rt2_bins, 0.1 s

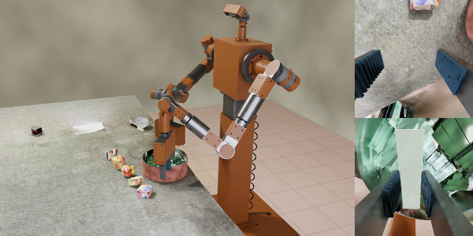R 411 113 103, -1 0 -100, 42 -91 0, 24. L 509 340 140, -1 0 -100, -58 -82 0, 65. Camera 941 1680 888, -32 -88 -34, -94 34 0

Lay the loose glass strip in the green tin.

0 128 129 123 128 128 128 255 128 128 128 128 128 128 64
